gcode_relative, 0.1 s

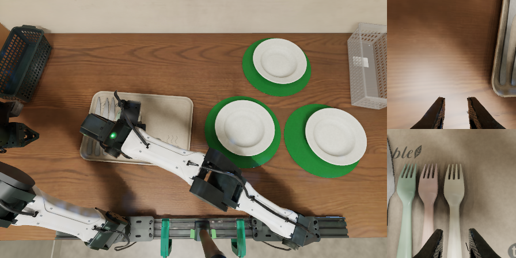R 318 232 69, 53 7 -85, -6 -99 -12, 23. L 269 523 122, 27 -25 -93, 0 -97 26, 22. Camera 63 34 785, 33 -1 -95, 0 -100 1

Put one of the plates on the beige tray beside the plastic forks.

T1 G91 G1 X-9.2 Y-22.4 Z3.3 A-5.5 B-1.1 C3.2 S22.4
T2 G91 G1 X0.0 Y0.0 Z0.0 A0.0 B0.0 C0.0 S21.1
